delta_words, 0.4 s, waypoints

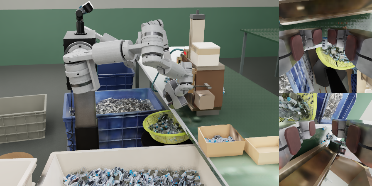R 180 700 1790, -10 49 87, -43 -81 40, 52. L 239 684 1895, 25 96 -14, -7 -13 -99, 17. Camera 769, 0 34 94, 100 0 0

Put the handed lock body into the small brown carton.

R right 1 up 14 away 94 tipaway 17 cw 7 tipleft 6 close 1 L right 0 close 1
